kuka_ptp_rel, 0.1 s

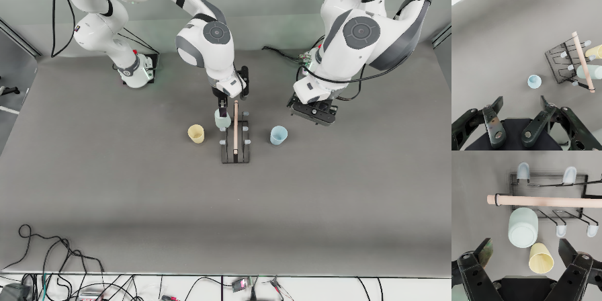R joints 55 16 0 -105 0 120 -33, 347 -5 223, 0 -1 -100, 100 0 0, 85. L joints -40 -9 12 -126 2 117 -4, 442 292 290, -1 1 -100, -41 -91 0, 85. Camera 802 33 940, -34 -4 -94, 0 100 -4

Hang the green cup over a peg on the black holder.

L: GRIP(85.2)
